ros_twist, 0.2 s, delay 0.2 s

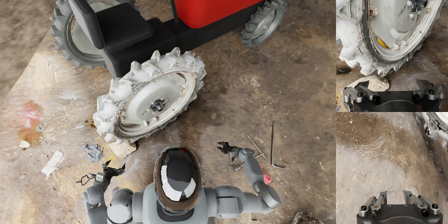R 493 -393 123, 55 41 -73, 77 9 63, 32. L 291 335 380, 77 -22 -60, -25 -97 3, 97. Camera -99 35 1645, 51 -2 -86, -2 -100 1

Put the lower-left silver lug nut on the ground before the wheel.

right_twist: {linear: {x: 0.105, y: 0.346, z: 0.219}, angular: {x: 1.15, y: -0.20, z: -0.20}}
right_gripper: {position: 0.034}
left_twist: {linear: {x: 0.000, y: 0.000, z: 0.000}, angular: {x: 0.00, y: 0.00, z: 0.00}}
left_gripper: {position: 0.097}
